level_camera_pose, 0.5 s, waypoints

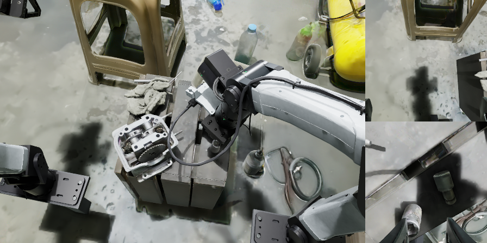R 85 636 292, -14 99 10, 68 2 73, 36. L -336 399 450, 8 88 46, 98 1 -19, 98. Camera 701, 0 90 45, 100 0 0
R521659323486599510568502573036 L416600363508588546598501481098

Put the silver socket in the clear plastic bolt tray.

R522656317492599511586501551036
